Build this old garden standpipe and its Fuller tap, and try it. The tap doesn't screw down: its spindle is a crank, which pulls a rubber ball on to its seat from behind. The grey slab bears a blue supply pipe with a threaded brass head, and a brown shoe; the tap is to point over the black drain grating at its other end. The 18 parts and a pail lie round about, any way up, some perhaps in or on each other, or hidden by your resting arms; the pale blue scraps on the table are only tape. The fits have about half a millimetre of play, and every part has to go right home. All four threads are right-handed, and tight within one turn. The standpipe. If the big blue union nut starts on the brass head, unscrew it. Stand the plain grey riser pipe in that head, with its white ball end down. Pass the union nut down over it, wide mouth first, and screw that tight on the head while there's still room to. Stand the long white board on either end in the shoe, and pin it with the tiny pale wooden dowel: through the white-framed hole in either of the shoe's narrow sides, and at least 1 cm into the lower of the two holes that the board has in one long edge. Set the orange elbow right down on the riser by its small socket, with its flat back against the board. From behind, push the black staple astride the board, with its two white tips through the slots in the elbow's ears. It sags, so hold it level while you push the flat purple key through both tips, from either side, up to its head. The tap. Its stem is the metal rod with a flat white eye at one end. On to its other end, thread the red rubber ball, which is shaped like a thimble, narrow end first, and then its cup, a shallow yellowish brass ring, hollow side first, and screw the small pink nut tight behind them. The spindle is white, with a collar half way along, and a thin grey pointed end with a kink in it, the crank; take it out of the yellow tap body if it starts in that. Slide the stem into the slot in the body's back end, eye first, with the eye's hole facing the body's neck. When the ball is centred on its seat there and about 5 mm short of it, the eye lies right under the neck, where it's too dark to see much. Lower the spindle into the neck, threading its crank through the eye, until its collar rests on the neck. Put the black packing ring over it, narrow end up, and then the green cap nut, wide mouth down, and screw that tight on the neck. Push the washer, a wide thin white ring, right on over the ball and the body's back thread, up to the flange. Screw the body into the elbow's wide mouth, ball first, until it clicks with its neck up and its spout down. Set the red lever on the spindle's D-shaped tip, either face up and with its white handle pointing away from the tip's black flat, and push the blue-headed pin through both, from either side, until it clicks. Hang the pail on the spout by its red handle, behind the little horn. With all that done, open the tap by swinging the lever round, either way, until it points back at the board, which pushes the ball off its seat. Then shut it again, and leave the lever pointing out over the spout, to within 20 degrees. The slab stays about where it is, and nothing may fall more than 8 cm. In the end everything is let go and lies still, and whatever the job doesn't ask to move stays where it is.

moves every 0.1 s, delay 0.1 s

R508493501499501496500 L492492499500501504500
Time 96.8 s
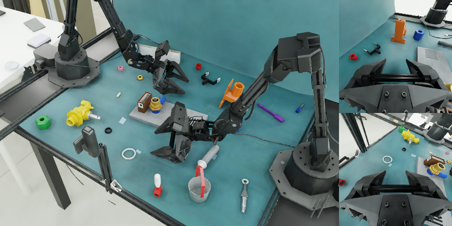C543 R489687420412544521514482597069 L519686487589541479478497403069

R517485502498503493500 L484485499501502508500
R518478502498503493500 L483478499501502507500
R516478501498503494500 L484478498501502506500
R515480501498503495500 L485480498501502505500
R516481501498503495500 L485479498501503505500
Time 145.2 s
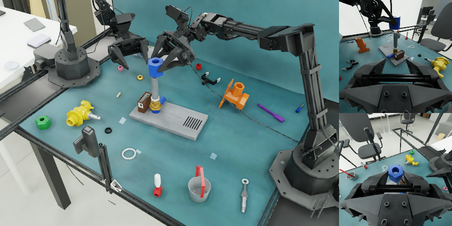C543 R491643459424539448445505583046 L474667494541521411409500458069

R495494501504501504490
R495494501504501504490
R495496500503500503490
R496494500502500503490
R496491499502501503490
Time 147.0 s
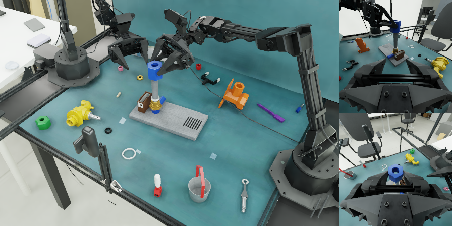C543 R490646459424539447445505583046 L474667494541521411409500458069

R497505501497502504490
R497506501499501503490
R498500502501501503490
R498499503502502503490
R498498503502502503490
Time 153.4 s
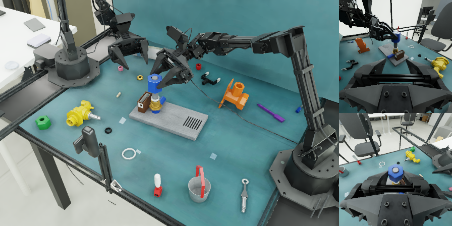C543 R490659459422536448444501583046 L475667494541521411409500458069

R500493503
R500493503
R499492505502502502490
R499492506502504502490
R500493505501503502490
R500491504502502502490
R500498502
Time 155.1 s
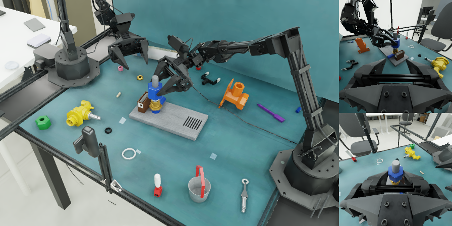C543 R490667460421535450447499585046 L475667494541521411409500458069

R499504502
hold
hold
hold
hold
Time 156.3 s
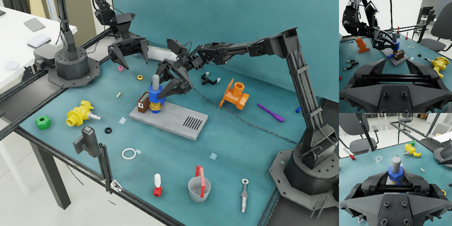C543 R490671460422539451447501585046 L475667494541521411409500458069

R498496500
R498499500
R498500500
R498503500
R498504500
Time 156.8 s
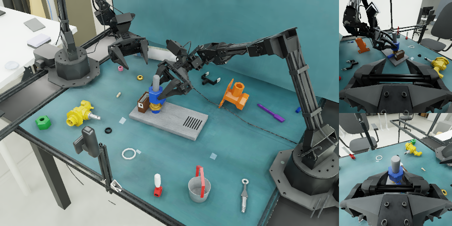C543 R490671460422539451447500585046 L475667494541521411409500458069

R498507499
R498508500
R499508500
R499506500
R500505500
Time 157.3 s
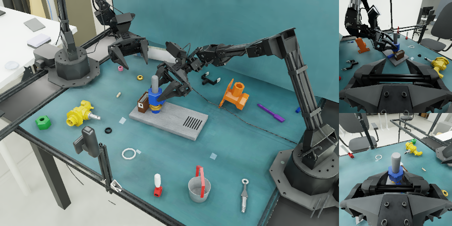C543 R490673460422539451446499584046 L475667494541521411409500458069

R500504500
R500504500
R500504500
R500504500
R500502500
R500502500
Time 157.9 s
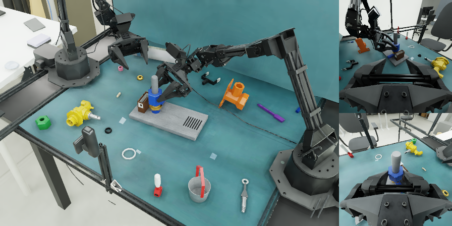C543 R490674460422540451446499584046 L475667494541521411409500458069

hold
hold
R500500501501500500514
R500500501501500500505
hold
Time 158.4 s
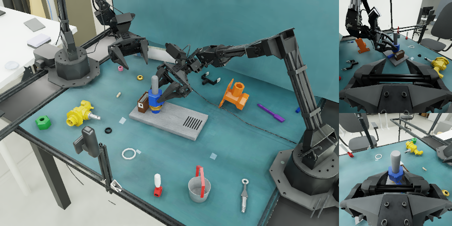C543 R490674460422540451447499584053 L475667494541521411409500458069

hold
hold
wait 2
R499501499498499500500
R499505498497498500500
R499504499
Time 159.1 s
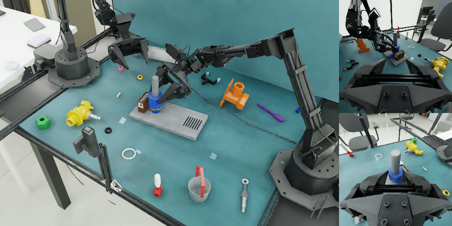C543 R490675459423540450445500584051 L475667494541521411409500458069

hold
R499498501
R499498501
R498498500
R499498501
R499498501
R499498501
R499499501
R499499501
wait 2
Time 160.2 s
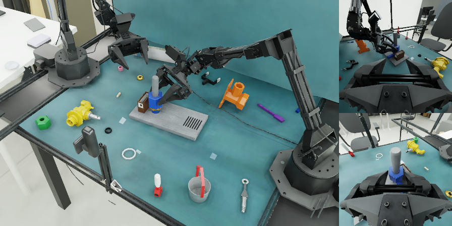C543 R490676459423539449445501583051 L475667494541521411409500458069

R499499501500500500495
R499499500499500500495
R500499500500500500490
R500500500500500500490
R500500500500500500490
R500500500500500500495
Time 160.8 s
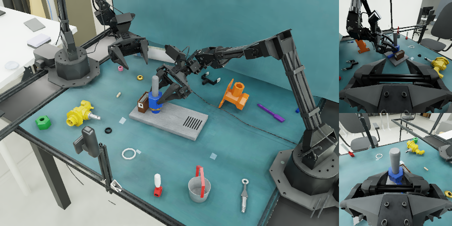C543 R489676460423539449445501583046 L475667494541521411409500458069

R500500500500500500495
R500499500500500500495
R500499499500500500505
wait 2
R499501499500508500500
R500502500500515500500
R500501500500519500500
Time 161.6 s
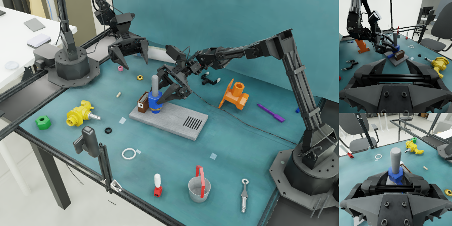C543 R489676460421538453449502586046 L475667494541521411409500458069

R500501500500519499500
R500502500500520499500
R500501500501522499500
R501502500501523499500
R501501500500524500500
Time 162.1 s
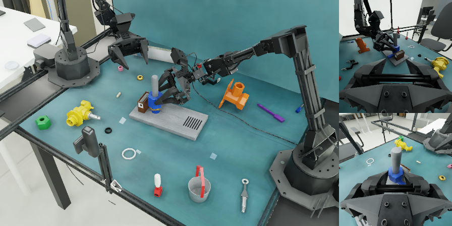C543 R489676460410538481480502598046 L475667494541521411409500458069

R501502500500524500500
R501502501500523499500
R501501500499521499500
R502502500499520499500
R502502500499518499500
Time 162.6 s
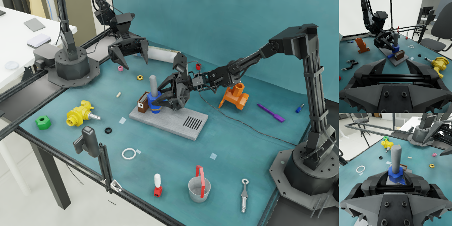C543 R489676461408538512513501599046 L475667494541521411409500458069

R502501500499517499500
R502502500499516500500
R502502500499515500500
R503502500499515500500
R502502499499514499500
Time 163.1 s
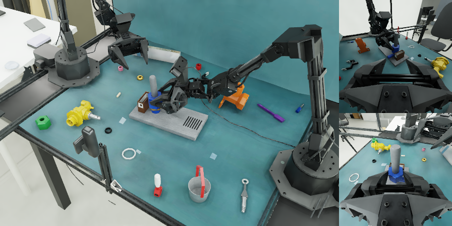C543 R489676462414538533536501593046 L475667494541521411409500458069

R503502500499514499500
R503502500499513500500
R502502499499513500500
R502502499499513500500
R502501499499513500500
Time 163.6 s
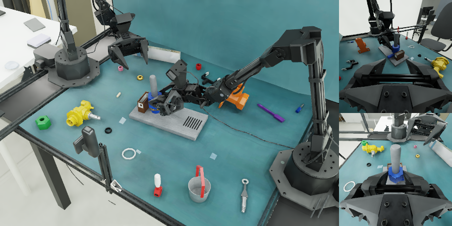C543 R489677462422538550555501584046 L475667494541521411409500458069

R502502499498512500500
R502502499499512500500
R502503499499512500500
R501502499499513500500
R501503499499514500500
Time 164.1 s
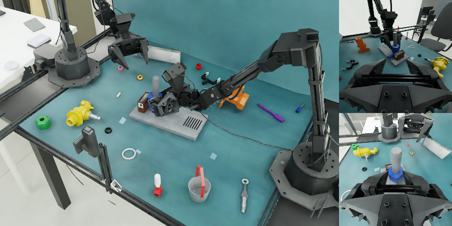C543 R490676462433539564570502572046 L475667494541521411409500458069

R501503500500514500500
R501502500500515500500
R501502500500516500500
R501502500500516500500
R501502500500518500500
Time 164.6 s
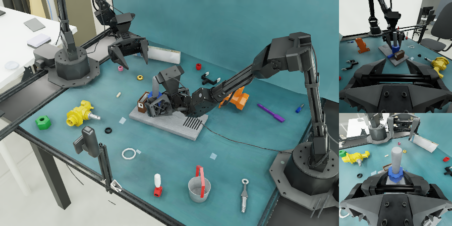C543 R490677463450539577585502553046 L475667494541521411409500458069

R501502500500519500500
R501502500500520500500
R501502500500521500500
R501502500500521499500
R502502500500520499500
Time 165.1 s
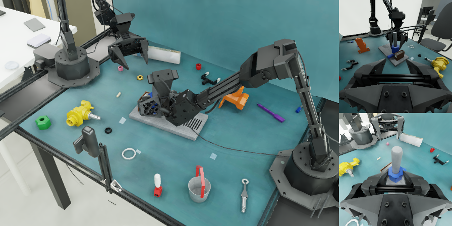C543 R491677463474539588596503528046 L475667494541521411409500458069

R501502500501512499500
R500501499501505499500
hold
hold
hold
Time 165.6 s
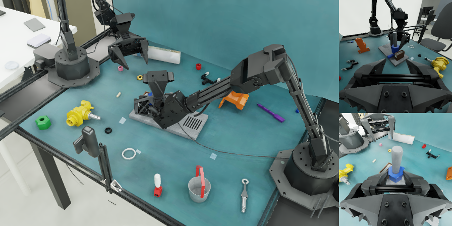C543 R491677463487540591599503513046 L475667494541521411409500458069

hold
R500501500501499499516
R500501500501499499516
R499501500501499499511
hold
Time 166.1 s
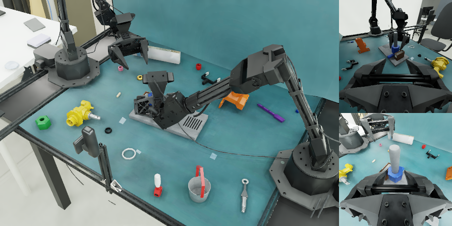C543 R491677463488539591599502512061 L475667494541521411409500458069

hold
R498499499
R498498500
R498499499500491500500
R498499499500483500500
R499496499500478500500
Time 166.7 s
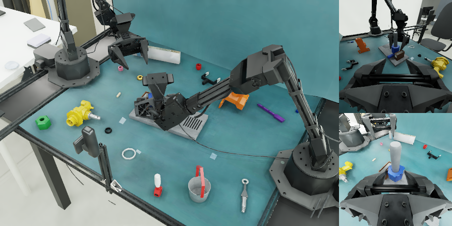C543 R491679462483540590598501518061 L475667494541521411409500458069

R500492502501478501500
R500493502501479501500
R500494500501479500500
R500495499501480499500
R500494499500481500500
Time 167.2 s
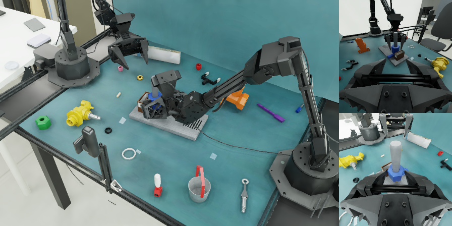C543 R490679462453539579586502550061 L475667494541521411409500458069

R501495499500483500500
R501496499501484499500
R501496498501485499500
R501496498501485499500
R502496499501486499500
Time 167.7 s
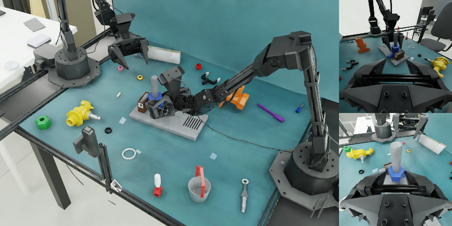C543 R489678462436539566572502569061 L475667494541521411409500458069

R503496500501487499500
R503496499501487500500
R503496499501487500500
R503497499501487499500
R503496499501487499500
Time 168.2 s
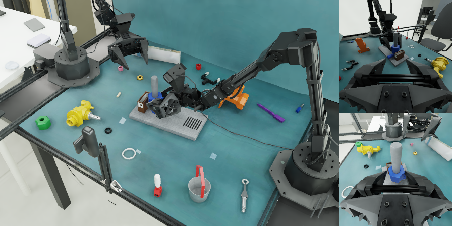C543 R489678462425539553559502581061 L475667494541521411409500458069

R503496499501488499500
R503497499501488499500
R502496499501488500500
R502495500501487500500
R502495502501492500500
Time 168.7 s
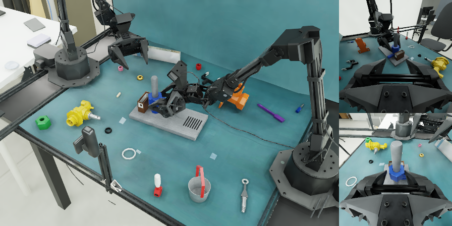C543 R489679460416540536540503591061 L475667494541521411409500458069

R500495503502497501500
R499495502
R498495501
R499497501
R499497501
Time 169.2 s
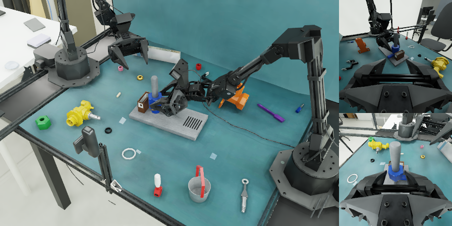C543 R490678461415539534538502592061 L475667494541521411409500458069

R499497501
R499497501
R499497501
R499497501
R499497501
R499497501
R499498500
R499498500
R499498500
R499498500
R500499500500499500495
R500499500500499500495
R500498500500500500490
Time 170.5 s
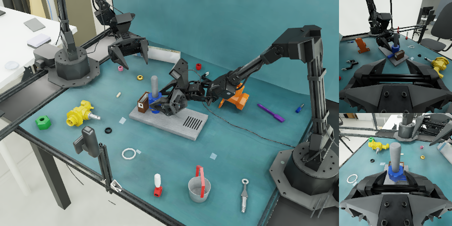C543 R489678461415539534537501593059 L475667494541521411409500458069

R500499501499501500490
R500498501499501500490
R500498501500500501490
R500498500500500501490
R500498500500500501490
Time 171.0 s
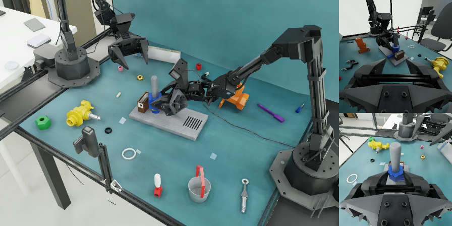C543 R490678461415540534538501593046 L475667494541521411409500458069

R500498500500500501495
R500498500500500501495
R500498500500500501495
R500498500500500501505
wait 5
R500499500499505500500
